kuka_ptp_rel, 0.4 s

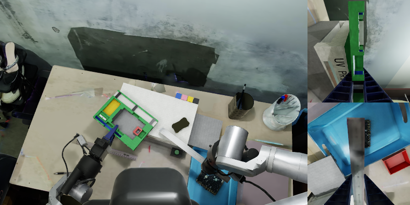R joints -96 -97 96 -143 91 -65 -72, 224 -251 181, -3 -2 -100, -77 64 1, 25. L joints 7 41 -33 -108 37 -20 13, 383 110 155, 87 -50 0, 0 0 100, 18. Camera 76 -23 1221, 36 -2 -93, -2 -100 2

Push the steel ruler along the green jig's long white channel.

R: GRIP(20.5)
L: PTP_REL {A1 -1.10, A2 -0.56, A3 -1.36, A4 2.69, A5 -0.52, A6 -1.82, A7 -0.37}
L: GRIP(0.0)
